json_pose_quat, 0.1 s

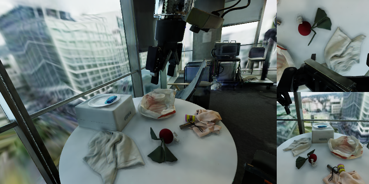R 418 161 390, 22 3 -98, -22 97 -1, 89. Camera 158 417 489, 80 -49 -34, -56 -82 -12
{"arm": {"position": [0.418, 0.161, 0.390], "rotation": [0.110, -0.113, 0.988, 0.005], "gripper": 0.089}}

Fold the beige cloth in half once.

{"arm": {"position": [0.447, 0.182, 0.382], "rotation": [0.111, -0.113, 0.987, 0.005]}}
